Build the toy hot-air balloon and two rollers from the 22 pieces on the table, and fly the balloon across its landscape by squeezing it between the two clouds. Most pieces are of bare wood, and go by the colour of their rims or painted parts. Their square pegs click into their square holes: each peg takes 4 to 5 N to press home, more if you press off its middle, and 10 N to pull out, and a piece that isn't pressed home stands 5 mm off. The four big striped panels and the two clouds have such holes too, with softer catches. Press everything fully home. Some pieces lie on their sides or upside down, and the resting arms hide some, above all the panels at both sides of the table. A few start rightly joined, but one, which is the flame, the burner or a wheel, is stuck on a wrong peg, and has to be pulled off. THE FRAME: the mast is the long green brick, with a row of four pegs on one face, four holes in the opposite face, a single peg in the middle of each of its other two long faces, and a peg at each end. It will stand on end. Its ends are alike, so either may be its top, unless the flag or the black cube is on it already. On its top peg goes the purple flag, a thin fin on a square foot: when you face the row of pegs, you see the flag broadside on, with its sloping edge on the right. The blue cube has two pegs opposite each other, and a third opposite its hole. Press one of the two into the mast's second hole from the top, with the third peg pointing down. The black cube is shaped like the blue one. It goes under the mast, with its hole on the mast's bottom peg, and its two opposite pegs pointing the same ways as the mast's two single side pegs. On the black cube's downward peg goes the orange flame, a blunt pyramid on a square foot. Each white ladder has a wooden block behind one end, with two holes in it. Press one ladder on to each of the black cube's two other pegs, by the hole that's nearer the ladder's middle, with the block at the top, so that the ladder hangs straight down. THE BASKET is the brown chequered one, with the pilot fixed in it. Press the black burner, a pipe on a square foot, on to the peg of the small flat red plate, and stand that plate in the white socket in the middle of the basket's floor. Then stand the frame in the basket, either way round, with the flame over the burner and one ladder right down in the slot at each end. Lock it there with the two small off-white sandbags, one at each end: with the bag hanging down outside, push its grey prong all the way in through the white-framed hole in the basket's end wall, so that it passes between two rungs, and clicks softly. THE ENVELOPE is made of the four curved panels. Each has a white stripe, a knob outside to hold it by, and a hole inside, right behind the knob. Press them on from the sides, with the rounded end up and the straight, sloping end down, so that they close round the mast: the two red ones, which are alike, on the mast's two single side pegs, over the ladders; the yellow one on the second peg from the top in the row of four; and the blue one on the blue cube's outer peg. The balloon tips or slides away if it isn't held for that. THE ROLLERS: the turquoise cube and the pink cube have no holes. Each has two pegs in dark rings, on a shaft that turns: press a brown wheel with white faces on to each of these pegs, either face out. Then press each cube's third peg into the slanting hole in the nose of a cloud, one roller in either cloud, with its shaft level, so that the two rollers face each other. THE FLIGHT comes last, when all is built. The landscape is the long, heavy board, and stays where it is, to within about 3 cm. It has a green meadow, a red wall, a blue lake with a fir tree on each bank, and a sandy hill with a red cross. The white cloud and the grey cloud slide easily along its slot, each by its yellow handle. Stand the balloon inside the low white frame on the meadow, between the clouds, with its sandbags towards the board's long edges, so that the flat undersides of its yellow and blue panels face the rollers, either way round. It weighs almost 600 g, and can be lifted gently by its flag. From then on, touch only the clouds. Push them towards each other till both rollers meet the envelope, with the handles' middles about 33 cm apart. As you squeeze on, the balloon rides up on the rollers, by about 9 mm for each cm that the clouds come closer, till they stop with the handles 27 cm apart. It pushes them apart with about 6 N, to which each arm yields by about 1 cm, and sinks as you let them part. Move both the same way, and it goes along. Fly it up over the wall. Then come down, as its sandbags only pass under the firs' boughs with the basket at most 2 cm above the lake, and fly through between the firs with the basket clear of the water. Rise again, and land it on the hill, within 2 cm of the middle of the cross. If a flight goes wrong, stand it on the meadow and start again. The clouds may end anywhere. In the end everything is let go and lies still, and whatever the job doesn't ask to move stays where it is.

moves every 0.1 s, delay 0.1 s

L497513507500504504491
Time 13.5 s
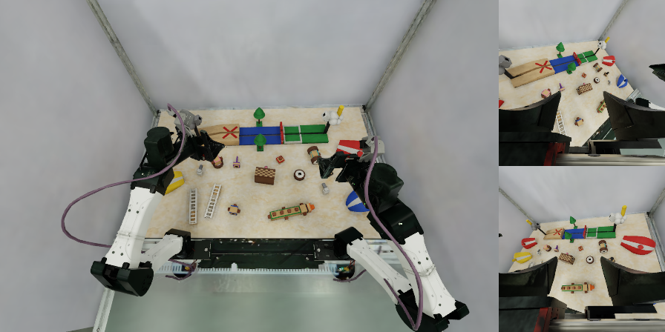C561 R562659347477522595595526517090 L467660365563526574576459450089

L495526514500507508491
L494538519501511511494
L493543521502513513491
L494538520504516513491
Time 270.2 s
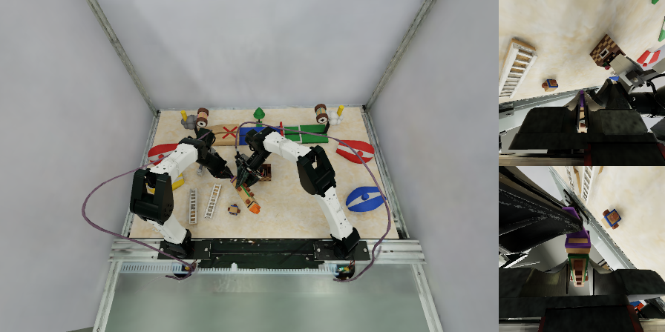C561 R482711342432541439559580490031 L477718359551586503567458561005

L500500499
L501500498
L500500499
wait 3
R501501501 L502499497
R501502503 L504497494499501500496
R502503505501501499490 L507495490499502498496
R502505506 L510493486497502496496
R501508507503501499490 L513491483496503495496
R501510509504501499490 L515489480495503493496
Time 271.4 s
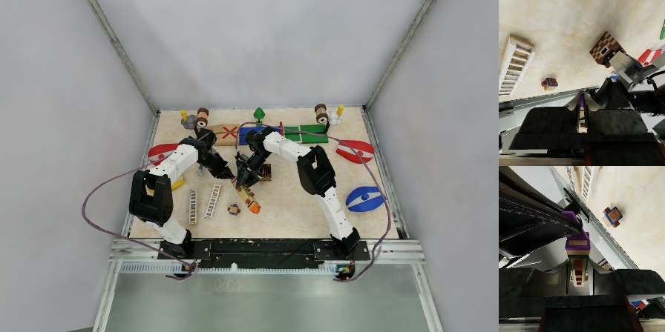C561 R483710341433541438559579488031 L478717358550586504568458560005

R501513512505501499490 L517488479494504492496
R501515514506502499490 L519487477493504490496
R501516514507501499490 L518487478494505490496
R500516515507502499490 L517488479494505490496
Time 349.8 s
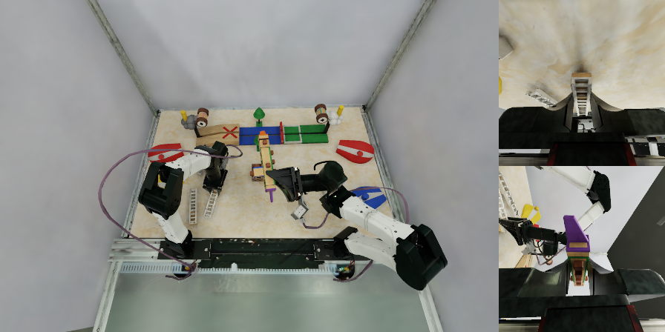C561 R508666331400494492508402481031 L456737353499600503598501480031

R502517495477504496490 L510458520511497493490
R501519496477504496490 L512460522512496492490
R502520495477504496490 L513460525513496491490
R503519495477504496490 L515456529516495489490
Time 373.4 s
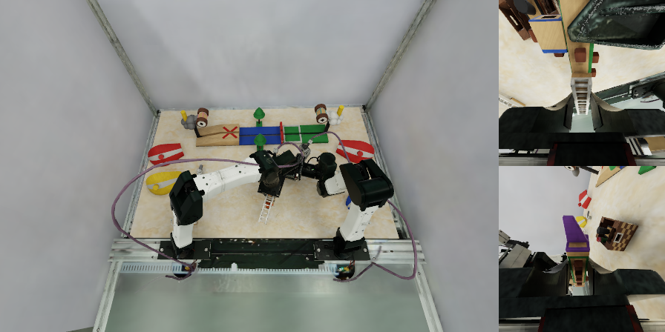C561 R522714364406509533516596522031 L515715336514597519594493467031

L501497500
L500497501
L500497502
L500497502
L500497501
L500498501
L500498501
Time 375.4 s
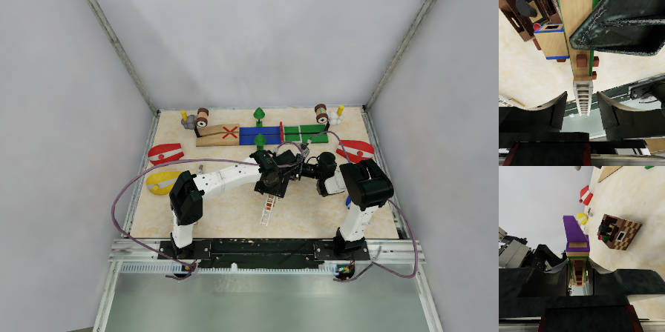C561 R522714363405508531516596523031 L516715337515597521594493468062

R501500502 L498498499
L498498499
L498498499
L498498499
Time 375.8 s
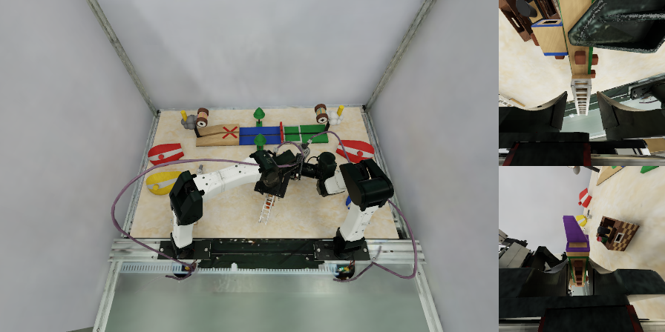C561 R522714364406509532516596523031 L516715337515597521594493468062

L498498499
L498498499
L498498499
L498499499
hold
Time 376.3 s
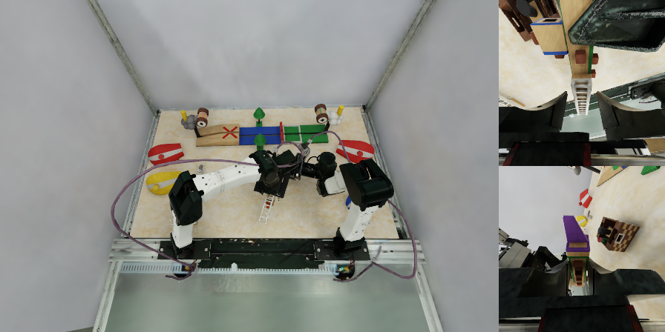C561 R522714364406508532516596523031 L515714337515597521594492468062

hold
hold
hold
hold
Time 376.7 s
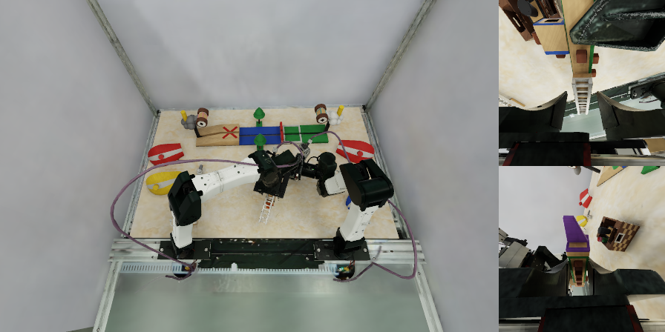C561 R522714363406508532516596523031 L515714336515597521594492468062

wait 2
L498489498
L496477496
L492463493498499501500
L490450491498498500500
L476460491496496500500
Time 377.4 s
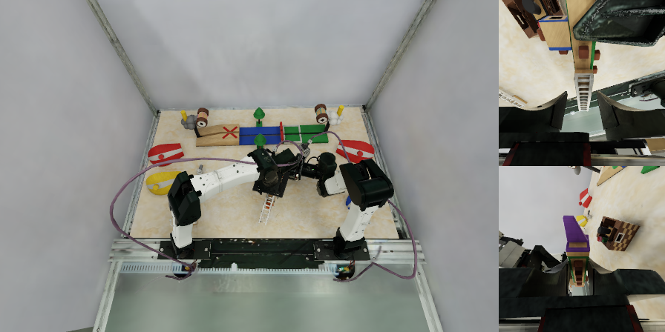C561 R522714363406508532516596523031 L514708336515597521594493468062

L461478489494494502500
L451495488491493504500
L448507490489492505500
L451513492489492505500
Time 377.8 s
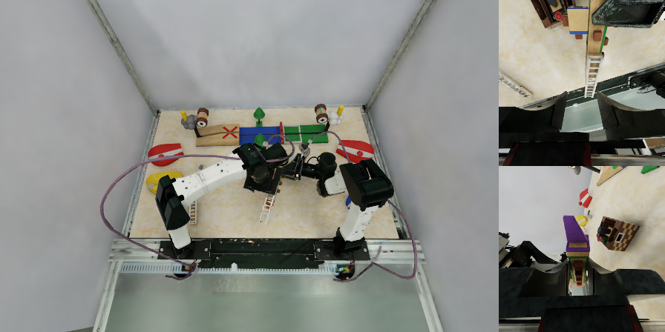C561 R522714363406508532516596523031 L502702334513597519596492472062

L454515491489493504500
L456513491489494502500
L457512492490494501500
L458511493491494501500
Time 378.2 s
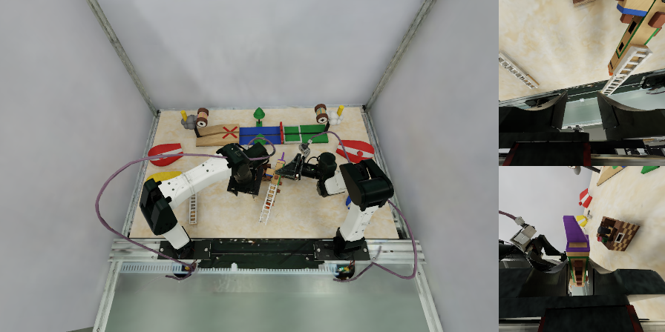C561 R522714363406508532516596523031 L487706333507599512598495482062

L459511493491494501495
L460512493491495501495
L460512493490495501500
L459513492490495501500
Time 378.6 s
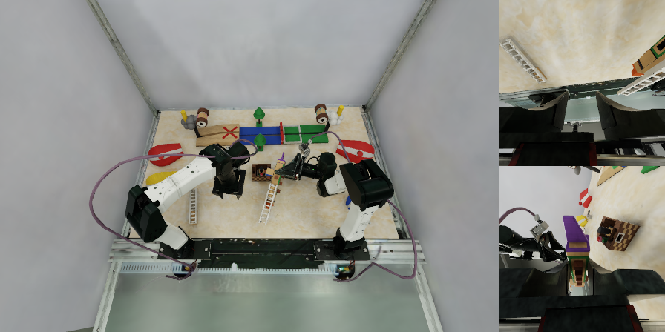C561 R522714363406508532516596523031 L472710333504600507599497490058

L459512492490495501500
L458513491490496501500
L458512491489496501500
L457512490489496500500
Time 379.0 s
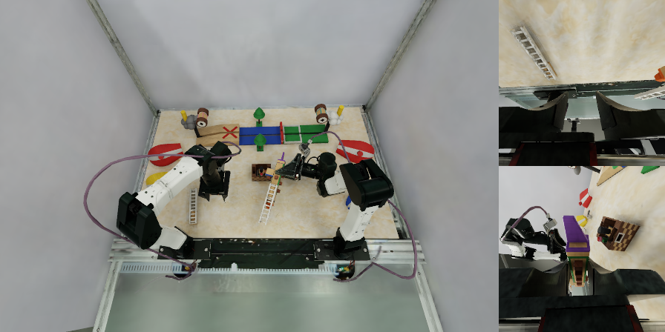C561 R522714363406508532516596523031 L458713333501600502600499498058

L458512489489496500500
L458512488488497501500
L459511488488497501500
L459511488488497501500
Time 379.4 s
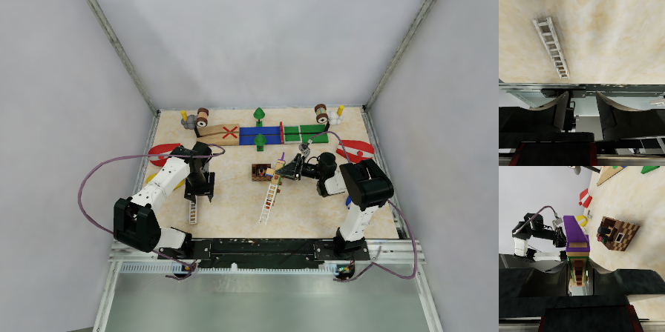C561 R522714363406508532516596523031 L444717333500600496600500506058

L471508488490499500500
L478514489490500500500
L484518490491500499500
L484522491490499500500
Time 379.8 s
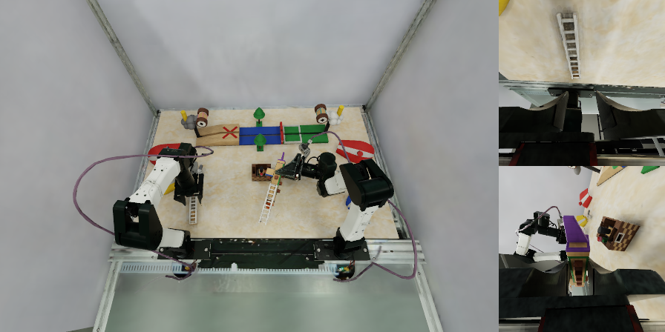C561 R522714363406508532516596523031 L436720331499600492600501509058

L484522494491497500500
L491516497493499500500
L496515497494500499500
L499514497495500499500
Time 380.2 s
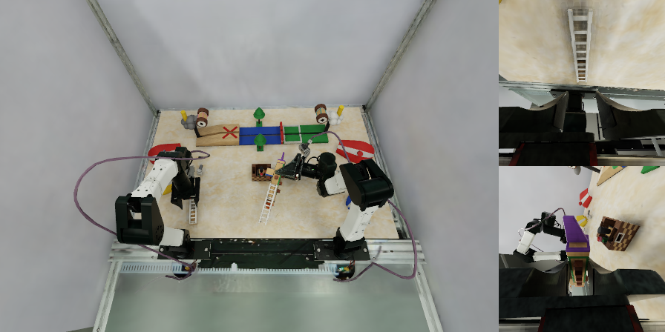C561 R522714363406508532516596523031 L432725331499599489599502511058

L500515495494500499500
L500515495494499499500
L500514495494499499500
L500514495495499499500
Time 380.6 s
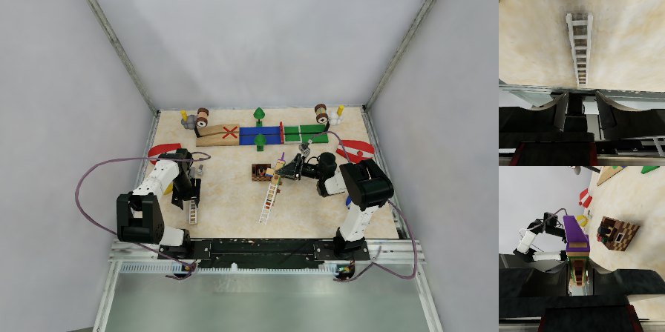C561 R522714363406508532516596523031 L432728331499599489599502510058

L501514495494499499500
L501511495494499499500
L501508495494499499500
L501506494494499499500
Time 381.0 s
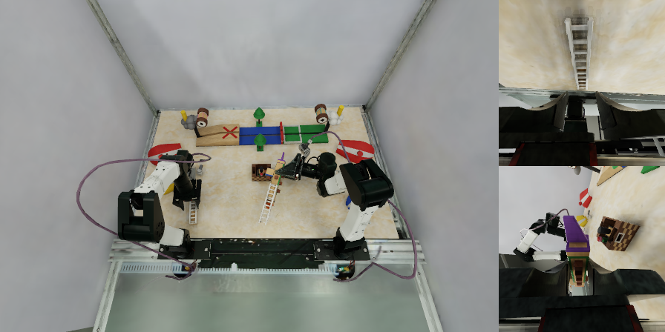C561 R522714363406508532516596523031 L432730331499599489599502510058

L500504493494499499500
L500504493494499499500
L500504492494499499500
L501504492494499499500
L501503492493499499500
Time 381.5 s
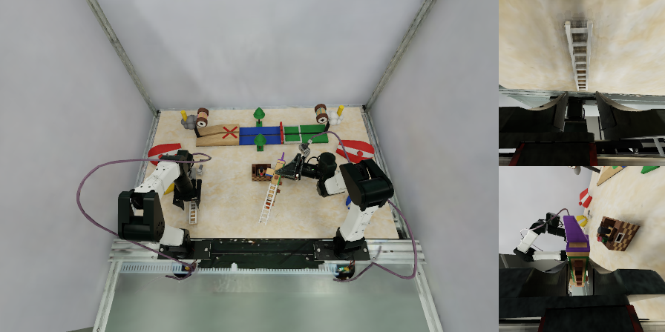C561 R522714363406508532516596523031 L432731331499599489599502510058

L501503493493498499500
L501503493494498499500
L501503493494498499500
L500503493494498499500
L501503493494498499500
L501503493494499499500
L501503493494499499500
L501503493494499499500
L500511493494498499500
L500519493494498499500
L500523494494498499500
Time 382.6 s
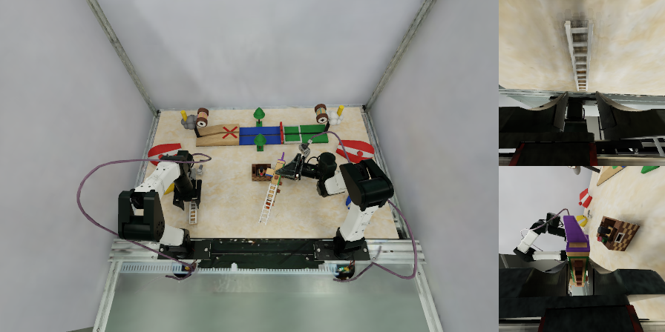C561 R522714363406508532516596523031 L432733330499599488599502510058

L501518496496499499500
L501514500497499499500
L501512500
L501513499497499499500
